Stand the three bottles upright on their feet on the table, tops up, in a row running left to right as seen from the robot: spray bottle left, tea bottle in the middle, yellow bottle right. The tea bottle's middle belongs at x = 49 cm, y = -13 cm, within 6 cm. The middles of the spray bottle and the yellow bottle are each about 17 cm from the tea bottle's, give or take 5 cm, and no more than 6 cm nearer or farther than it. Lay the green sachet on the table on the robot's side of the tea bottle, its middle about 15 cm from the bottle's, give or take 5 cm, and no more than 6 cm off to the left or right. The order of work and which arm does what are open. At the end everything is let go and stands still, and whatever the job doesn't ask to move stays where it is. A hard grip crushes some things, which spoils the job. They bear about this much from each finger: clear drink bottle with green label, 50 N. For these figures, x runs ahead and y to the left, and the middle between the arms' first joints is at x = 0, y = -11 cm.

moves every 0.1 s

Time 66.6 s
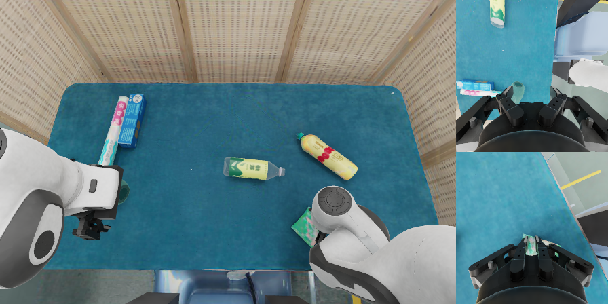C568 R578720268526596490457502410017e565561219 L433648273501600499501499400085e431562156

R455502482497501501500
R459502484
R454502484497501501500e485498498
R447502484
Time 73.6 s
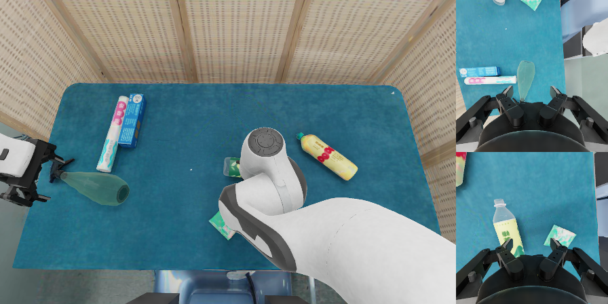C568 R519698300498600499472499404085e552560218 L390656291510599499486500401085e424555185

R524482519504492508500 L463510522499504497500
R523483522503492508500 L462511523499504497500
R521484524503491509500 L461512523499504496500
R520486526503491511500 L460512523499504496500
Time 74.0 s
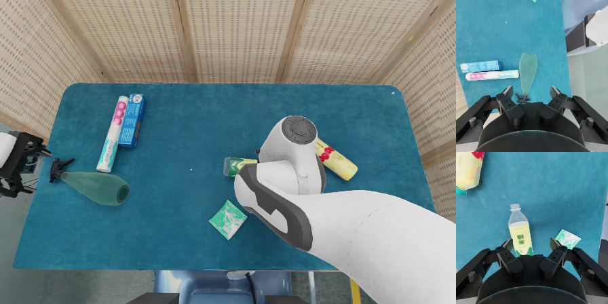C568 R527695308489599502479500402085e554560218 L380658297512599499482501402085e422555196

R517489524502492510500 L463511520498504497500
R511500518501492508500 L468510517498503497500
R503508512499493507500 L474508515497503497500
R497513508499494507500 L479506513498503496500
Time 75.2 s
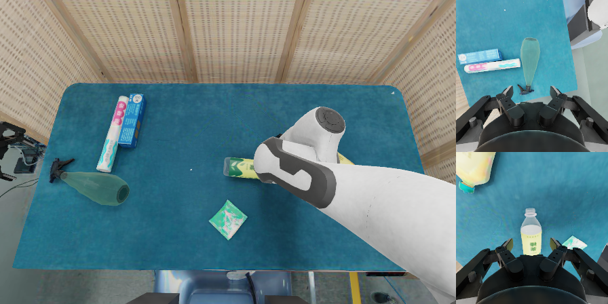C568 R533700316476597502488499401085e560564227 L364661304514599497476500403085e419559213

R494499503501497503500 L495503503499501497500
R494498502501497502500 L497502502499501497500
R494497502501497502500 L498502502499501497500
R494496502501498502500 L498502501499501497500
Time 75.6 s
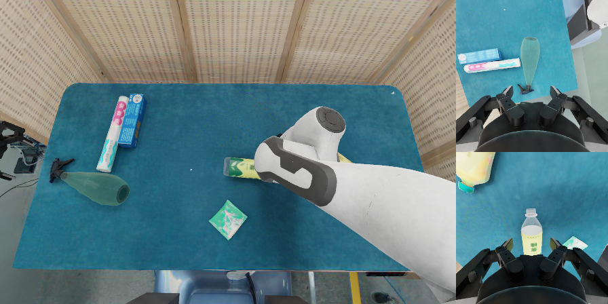C568 R533701317476597502488499401085e561565228 L363661305514599496476500403085e419559214

R494497502501498502500 L498502501499500497500
R494497501501498502500 L498502501500500497500
R494497501501498502500 L498503501500500497500
R494497501501498502500 L498503501
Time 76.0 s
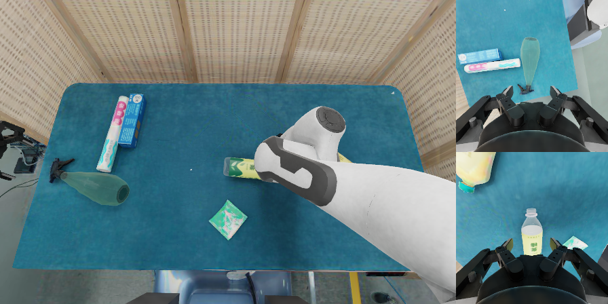C568 R533701317476597502488499401085e561565228 L363661305515599496476500403085e419559214

R494497501501498502500 L498503501
R494497501501498502500 L498503501
R495497501501498502500 L498503501
R496498501 L498502501
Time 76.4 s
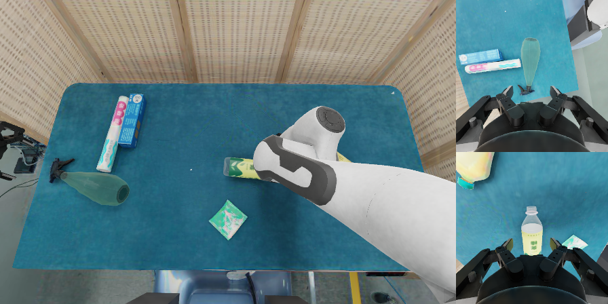C568 R532700317475597502489499401085e561565228 L363662305516599497476501403085e419559215

R499499500 L498501501
hold
hold
hold
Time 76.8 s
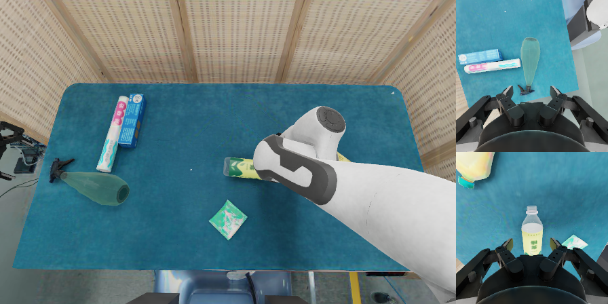C568 R532700317474597502489500401085e561565228 L362662305517599496476500403085e419559216

hold
hold
R498509499
R496518499500499500500
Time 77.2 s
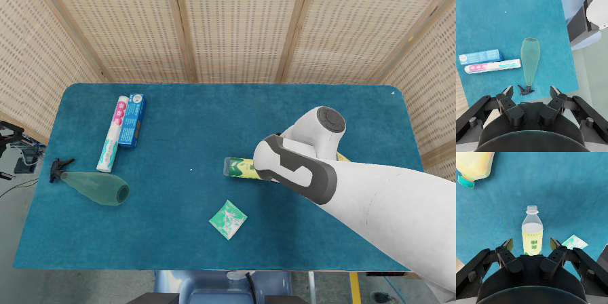C568 R532701317474597503489500401085e561565228 L363662305517598496476500403085e419559216

R494526499
R493532499
R495525499
R495524499
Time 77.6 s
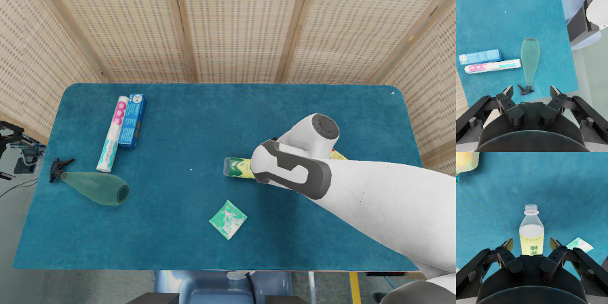C568 R530708317472596502489499401085e562568233 L363662305517598496476500403085e419560216

R495520501
R496518502501498498500
R497513502500497497500
R498512502500498497500
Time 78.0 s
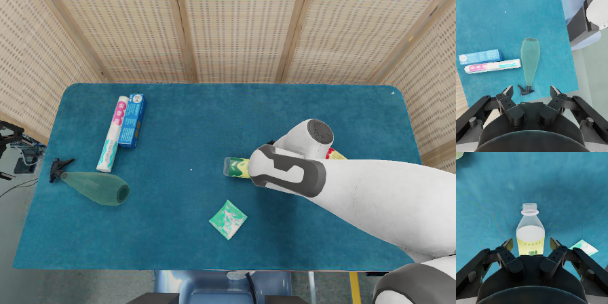C568 R528713316472596502489499401085e563570237 L363662305517598496476500403085e419560216

R499511503500498497500
R500511504500499497500
R500512503
R500512503
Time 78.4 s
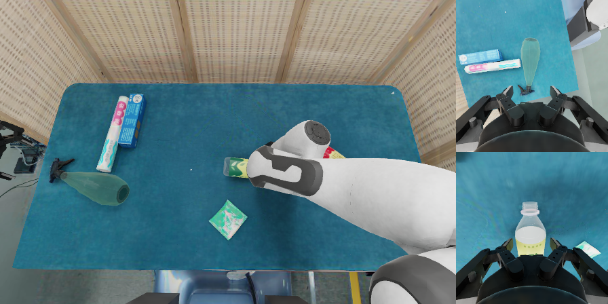C568 R528715316472596502490499400085e563572239 L363662305517598496476500403085e419560216

R499512503
R500509503
R501507503
R501504503
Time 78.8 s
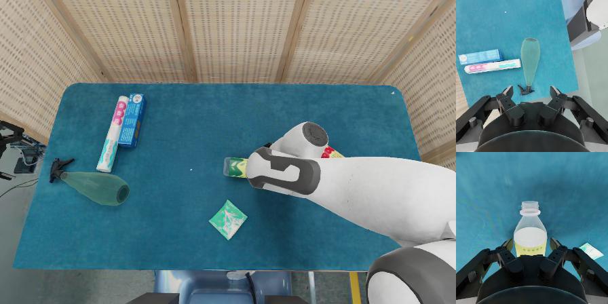C568 R527717316472596502490499400085e563573240 L363662305517598496476500403085e419560216

R502503503
R502502503500499497500
R502502502500499497500
R502502502
R502502502
R502502502
R502502502
R501502501
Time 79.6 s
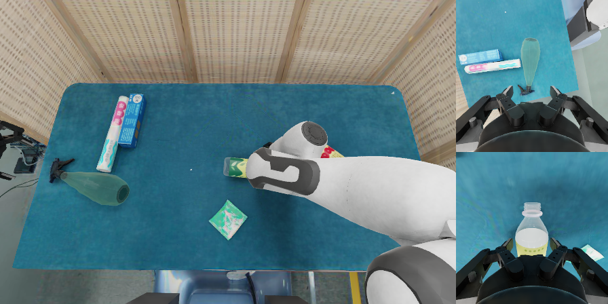C568 R528718317473596502492500400085e563573240 L363662305517598496476500403085e419560216

hold
hold
hold
hold
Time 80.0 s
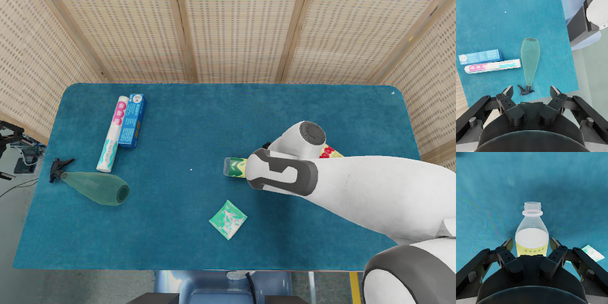C568 R528718317474597502492500400085e563574241 L363662305517598496476500403085e419560216

hold
hold
hold
R500500500500500500460
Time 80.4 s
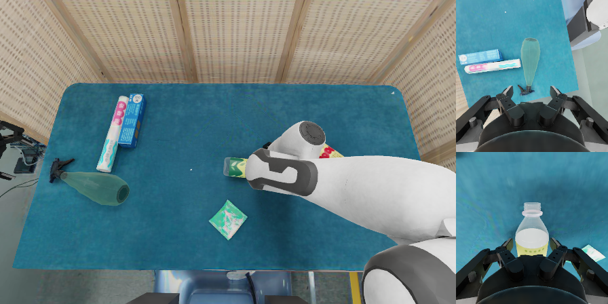C568 R528718317474597502491500400085e563574241 L363662305517598496476500403085e419560216

R500500500500500500460
R500500500500500500460
R500500500500500500460
R500500500500500500460
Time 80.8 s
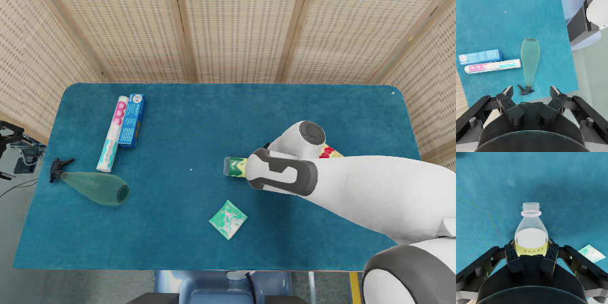C568 R528718317474597502491500400061e563574241 L363662305517598496476500403085e419560216

R500501499500500500460
R500501499500500500460
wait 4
R499485499500499496490
R498470499499498492490
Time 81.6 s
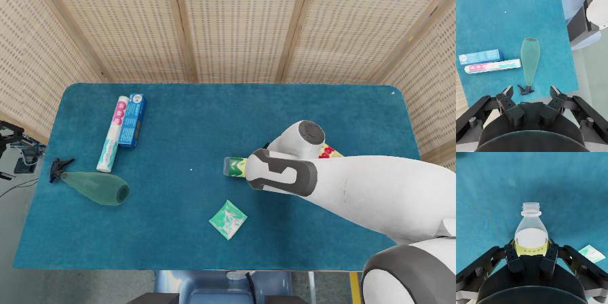C568 R528718318476597502492500400061e562573240 L363662305517598496476500403085e419560216

R495454497499496485490
R492440495499495479490
R489436494500493475490
R487437492500492474490
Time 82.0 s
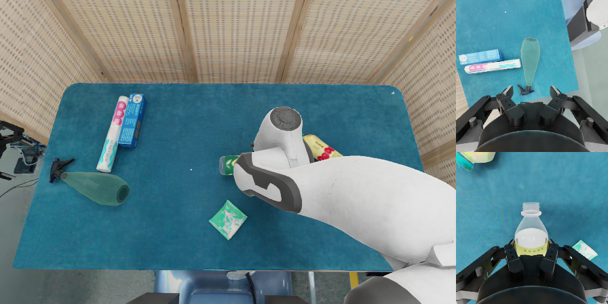C568 R524706318496600500498500400061e554569234 L363662305517598496476500403085e419560216

R488446491500492474490
R490455492500492474490
R492463493501493474490
R492467495502493474490
